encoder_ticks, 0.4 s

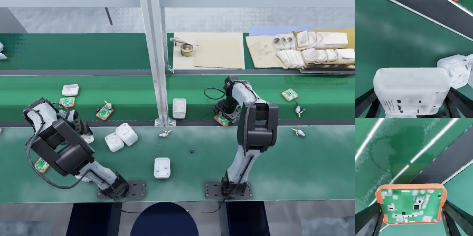R joints -2 110 77 -59 0 42, 340 -242 41, -3 1 -100, -70 -72 1, 77. L joints 47 98 73 -71 9 24, 212 418 91, 4 -18 -98, 39 -90 18, 78. Camera -103 -5 866, 47 0 -88, 1 -100 1
2021,3300,2921,1382,2043,2527,77,2582,3167,2881,1244,2149,2323,78

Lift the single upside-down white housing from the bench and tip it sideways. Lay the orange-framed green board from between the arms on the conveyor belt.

1972,3431,3109,1335,2044,2481,71,2555,3129,2920,1234,2258,2397,72
